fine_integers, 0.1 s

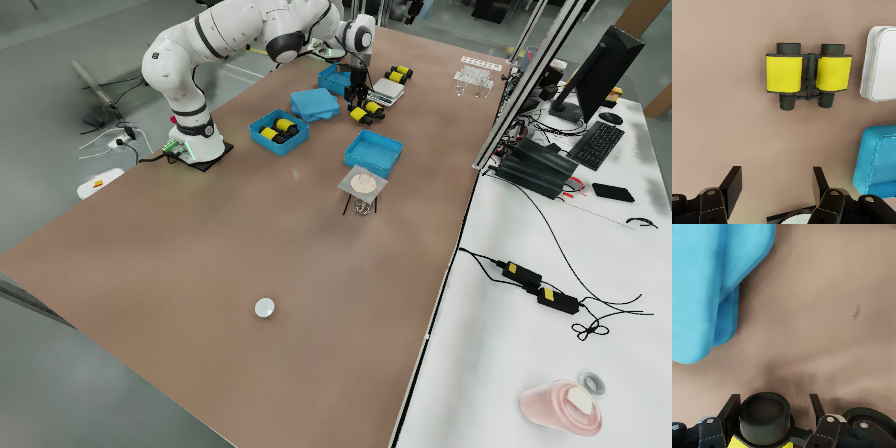R 375 54 29, 11 -29 -95, 34 91 -24, 62. L 397 608 238, -23 -23 -95, -2 -97 24, 62. Camera 828 -1101 776, -23 55 -80, 88 46 7
37461,5383,2910,4910,29099,-4024,6222,39651,60814,23828,28845,-735,-3397,6155

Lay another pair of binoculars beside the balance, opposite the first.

37221,5982,6847,5005,28991,-4195,6248,37208,52797,23045,28912,-654,-2844,6199
